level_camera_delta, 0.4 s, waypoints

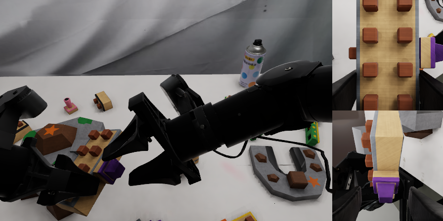R -69 260 175, -90 42 -14, 43 90 -8, 53. L -145 282 162, 52 81 26, 83 -41 -38, 63. Camera 471, -3 68 73, 100 5 0

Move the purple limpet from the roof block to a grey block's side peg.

R483509499501501500501 L500500500500500500489
